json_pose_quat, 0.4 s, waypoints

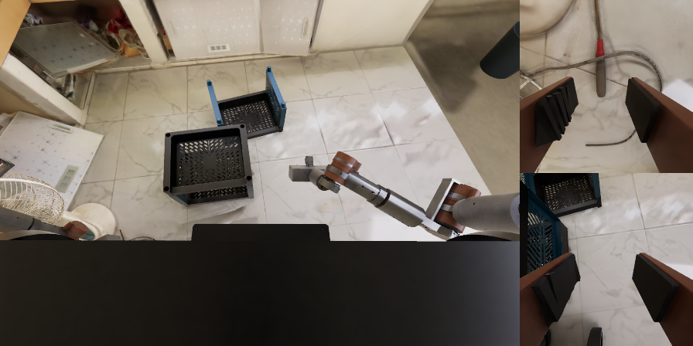R 478 -173 353, 53 2 -85, 0 -100 -3, 50. L 184 658 116, 1 0 -100, 48 -88 0, 45. Base. Head 0 68. Camera 154 -1 1112, 37 1 -93, 0 -100 0
{"right": {"position": [0.478, -0.173, 0.353], "rotation": [0.013, -0.961, 0.005, -0.276], "gripper": 0.050}, "left": {"position": [0.184, 0.658, 0.116], "rotation": [0.000, 0.969, 0.248, 0.003], "gripper": 0.045}, "base": [0.000, 0.000, 0.000], "head": [-0.001, 1.188]}

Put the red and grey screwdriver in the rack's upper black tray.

{"right": {"gripper": 0.049}, "left": {"position": [0.170, 0.663, 0.020], "rotation": [0.001, 0.968, 0.250, 0.003], "gripper": 0.043}, "base": [0.000, 0.000, -0.001], "head": [0.000, 1.186]}
